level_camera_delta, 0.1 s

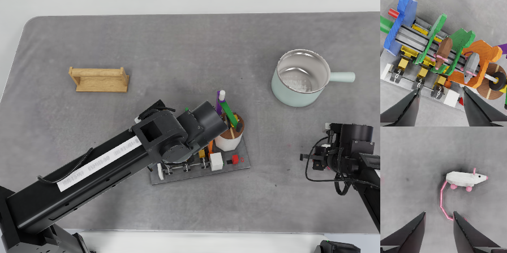R 348 815 269, 6 91 40, 99 -1 -13, 27. L -35 646 264, 0 89 46, 79 -28 55, 41. Camera 866, -3 91 41, 100 3 0

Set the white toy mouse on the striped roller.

R500500500500500500501 L498494493485491488501
